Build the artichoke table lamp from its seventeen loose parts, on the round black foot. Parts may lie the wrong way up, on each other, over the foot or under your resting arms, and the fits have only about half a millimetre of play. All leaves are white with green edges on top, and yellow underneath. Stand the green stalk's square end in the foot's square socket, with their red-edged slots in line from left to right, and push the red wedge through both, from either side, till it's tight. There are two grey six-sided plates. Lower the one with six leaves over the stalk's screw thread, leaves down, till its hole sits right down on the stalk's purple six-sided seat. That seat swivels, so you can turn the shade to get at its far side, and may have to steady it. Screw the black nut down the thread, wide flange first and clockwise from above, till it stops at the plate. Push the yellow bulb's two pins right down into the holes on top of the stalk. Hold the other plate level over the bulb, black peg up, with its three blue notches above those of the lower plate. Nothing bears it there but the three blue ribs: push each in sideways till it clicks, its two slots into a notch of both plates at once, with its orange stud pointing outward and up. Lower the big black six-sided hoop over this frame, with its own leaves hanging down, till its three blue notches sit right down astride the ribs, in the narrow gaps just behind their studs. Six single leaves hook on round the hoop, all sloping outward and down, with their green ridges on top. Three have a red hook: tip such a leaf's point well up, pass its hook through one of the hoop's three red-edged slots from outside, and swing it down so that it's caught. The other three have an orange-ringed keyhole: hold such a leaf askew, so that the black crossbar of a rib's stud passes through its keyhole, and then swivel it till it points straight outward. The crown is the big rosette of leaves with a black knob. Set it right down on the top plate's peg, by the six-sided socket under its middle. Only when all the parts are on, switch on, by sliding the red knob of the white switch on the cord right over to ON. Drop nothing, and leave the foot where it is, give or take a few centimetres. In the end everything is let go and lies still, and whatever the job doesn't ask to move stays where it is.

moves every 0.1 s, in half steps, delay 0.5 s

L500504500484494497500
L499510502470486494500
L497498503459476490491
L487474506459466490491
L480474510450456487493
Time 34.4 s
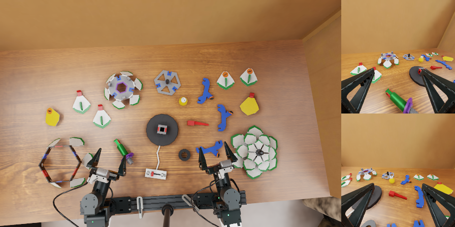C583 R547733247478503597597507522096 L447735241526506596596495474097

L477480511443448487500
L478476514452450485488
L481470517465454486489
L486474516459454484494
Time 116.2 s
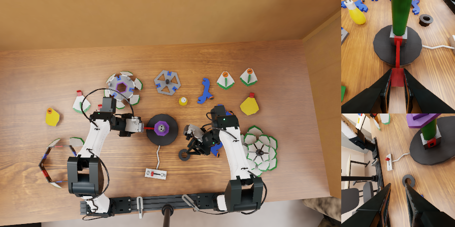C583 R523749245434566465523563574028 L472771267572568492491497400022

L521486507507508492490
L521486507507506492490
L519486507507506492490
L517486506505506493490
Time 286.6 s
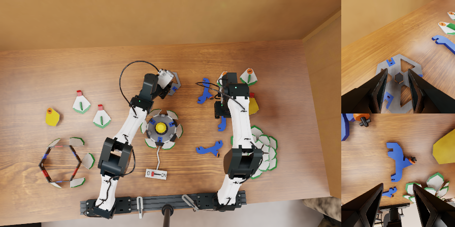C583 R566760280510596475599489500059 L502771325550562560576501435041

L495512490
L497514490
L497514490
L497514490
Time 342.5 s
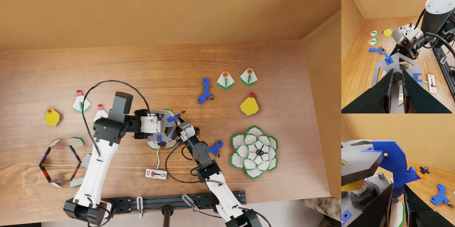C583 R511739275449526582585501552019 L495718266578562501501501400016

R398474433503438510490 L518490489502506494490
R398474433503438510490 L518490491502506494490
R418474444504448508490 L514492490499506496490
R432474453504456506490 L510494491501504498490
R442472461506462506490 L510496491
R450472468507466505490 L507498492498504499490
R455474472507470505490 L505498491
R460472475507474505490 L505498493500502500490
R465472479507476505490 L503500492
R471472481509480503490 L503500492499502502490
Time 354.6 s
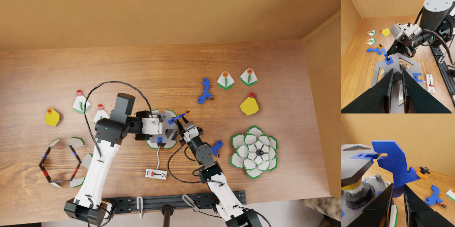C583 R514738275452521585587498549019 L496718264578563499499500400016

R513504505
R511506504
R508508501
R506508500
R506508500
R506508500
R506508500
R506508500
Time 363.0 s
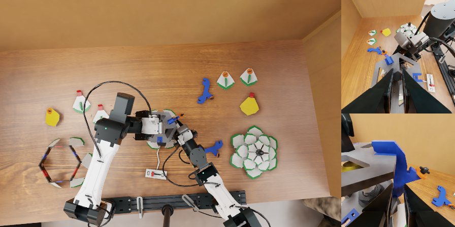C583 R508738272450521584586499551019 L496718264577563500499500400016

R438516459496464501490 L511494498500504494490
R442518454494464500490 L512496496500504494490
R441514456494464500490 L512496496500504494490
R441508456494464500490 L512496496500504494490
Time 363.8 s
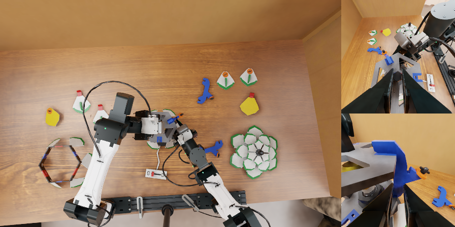C583 R508738272450521584586499551019 L495718264577563500500500400016

R451506464496470501490 L508498496499502496490
R460506469496474501490 L505498498
R467508474496478499490 L503500497
R467508474496480499490 L503500497
R472508476496482499490 L503500497499502497490
R477508479496486499490 L501502496
R483508483496488499490 L501502498498500499490
R488508485496490499490 L499502497
R492506487497494497490 L499504497
R492506487497492497490 L499504497
R491508489496492499490 L501504496
R489508488496492499490 L501504496
R489508488496492499490 L499504496
R489506488497492497490 L499504496
R489506488497492497490 L499504496
R489506488497492497490 L499504496
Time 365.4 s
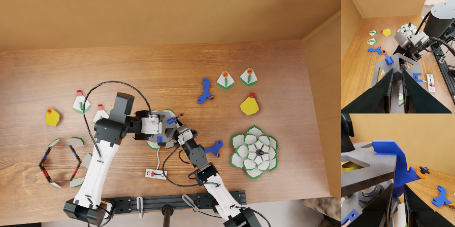C583 R508738272450521584586499551019 L495718264578563500499501400016

R489506488497492497490 L499504496
R489506488497492497490 L501504496
R489506488497492497490 L499504496
R489506488497492497490 L499504496
R489506488498492499490 L499502496
R489506488498492499490 L501502496
R489506488497492497490 L501502496
R489506488497492497490 L499502496
R489506488498492499490 L499502496
R489506490498492499490 L501502496
R489506488497492497490 L501502496
R489506488497492497490 L499502496
R489506490498492499490 L499502496
R489506490498492499490 L499502496
R489506488497492497490 L499502496
R489508488497492497490 L499502496
R489506490499492497490 L501502496
R489506490499492497490 L501502496
R495504496498496499490 L501502496
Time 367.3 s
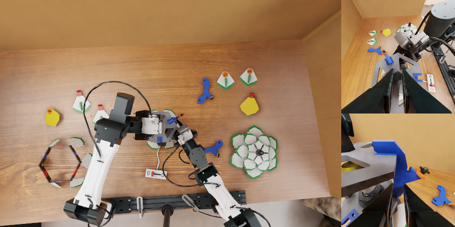C583 R508738272451522584586499551019 L496718264578563500499501400016

R501500503500500500490 L499502496
L499502496
L499502496
R500500500500500500514 L499502496
R500500500500500500508 L499502496
R500500500500500500505 L499502496
L499504497
L499504497
L499502497
L499502497
L499504497
L499504497
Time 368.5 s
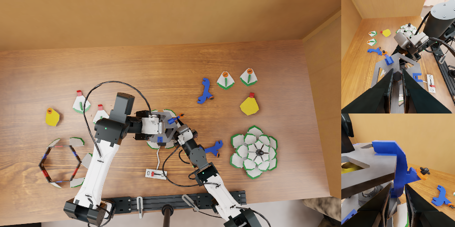C583 R508738272451522584586499551026 L496718264578562500499501400016

R510498484 L497504497
R519494469 L497504497
R534486446 L497502497
R536480440 L497502497
R534472446 L497502497
R519478469 L499502497
R517484474 L499502497
R517492474 L496502499
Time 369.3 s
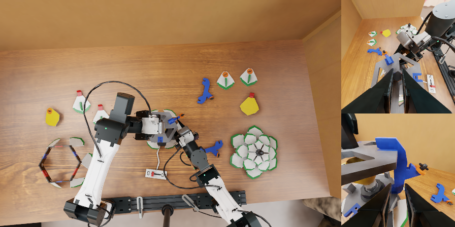C583 R510739269451524584586499551026 L496718264578562500499501400016

R519490471 L496502499
R517486476
R513488481
R512492483
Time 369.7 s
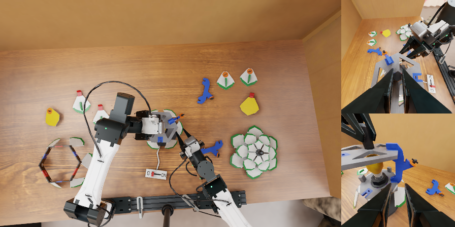C583 R515736261451523584586499551026 L496718264578562500499501400016

R512494485
R512494485
R512494485
R510496491
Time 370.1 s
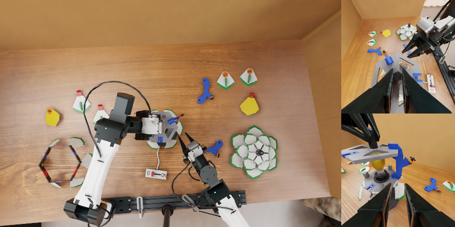C583 R517735257451522584586499551026 L496718264578562500499501400016

R506496494
R505500498
R505500498
R504500499
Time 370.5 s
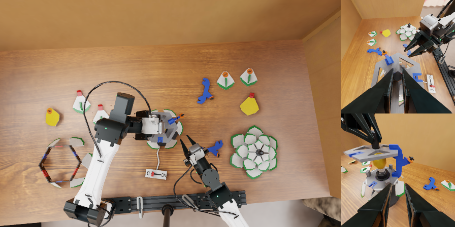C583 R519734254450522584586499551026 L496718264578562499499500400016

R504500499
R504500499
R504500499
R504500499
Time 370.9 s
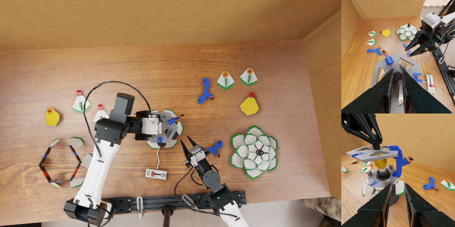C583 R519734253450522584586499551026 L496718264578562499499500400016

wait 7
R503478510494504498500 L500500500499504502490
R505456521488508498500 L500500500499510502490
R506400544487514500500 L501500503502516501490
R507356566488520504500 L505502510501520498490
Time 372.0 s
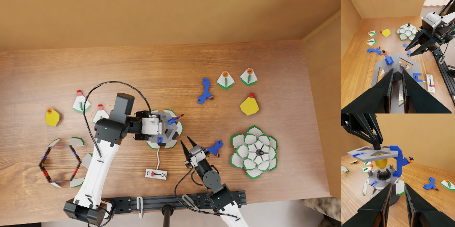C583 R519734253450522584586499552026 L496718264578563499499500400016

R510370574484526503510 L507502509499522496490
R516396575482530502510 L507502509500524494490
R525428591473538499507 L505504510500522494490
R537442608465548498500 L505504510498520493490
R538460609469548498510 L504504512498512493490
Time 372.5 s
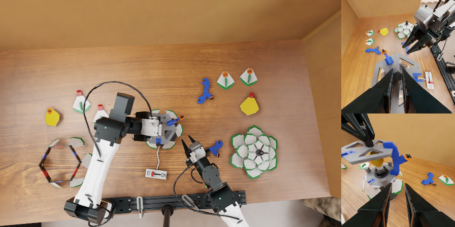C583 R520730255454535581587500549026 L495717263576565496493501400016

R537476600475546498509 L506504513499506491490
R538498585478542497514 L504504512496502492490
R538510579480540495511 L504504512496500492490
R544534581477544492505 L506504515496500492490
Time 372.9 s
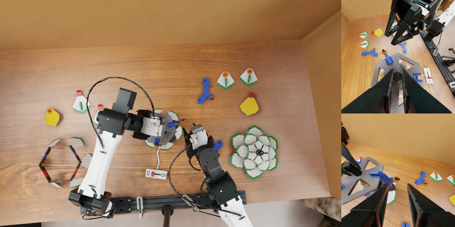C583 R523718269471556577594504533037 L495717262574566485480501402016

R550554587474546489500 L506504515494498494490
R553576584477546488500 L504504514494498494490
R552590575479542488500 L506502515494498494490
R547596559483538488500 L506502515494498492490
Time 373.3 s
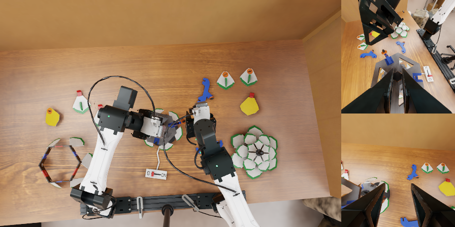C583 R528719282489571570599503513056 L495717262574566484477502403016

R543600553487534489500 L506502515494498492490
R536596549493528491500 L504504512494498494490
R532590549496524492500 L504504514494498492490
R526570547500518494500 L506504515494498492490
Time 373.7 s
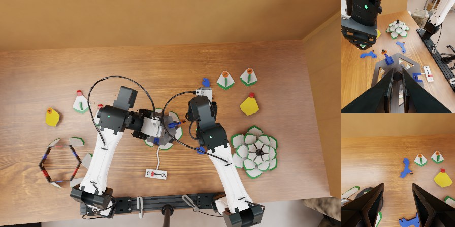C583 R535734292507583555600496493056 L495717262574566484477502403016

R521556543502512494500 L506504513494498494490
R515536541504508495500 L504504514494498494490
R512524538506506496500 L504504514494498492490
R510514537505504498500 L506504515494498492490
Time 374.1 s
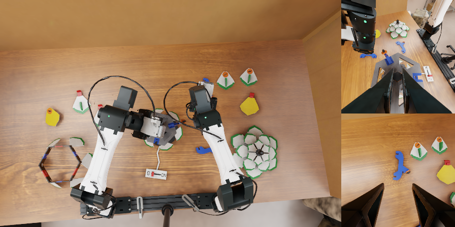C583 R541751299517587546598491481056 L495717262574566484477502403016

R508508537505504498500 L506504515494498494490
R505506534505504498500 L504504514494498494490
R504506531507502498500 L506504515494498492490
R502506530507502498500 L506504515494498492490
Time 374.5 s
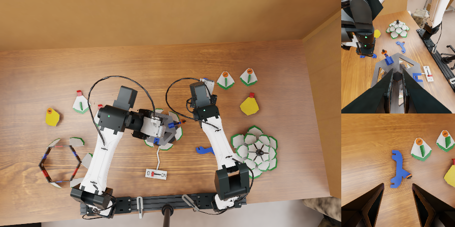C583 R543759302520588544597490477056 L495717262574566484477502403016

R503506528505502498500 L504504514494498494490
R503508522 L504504512494498494490
R503502522 L506504515494498492490
R503498522 L506504515494498492490
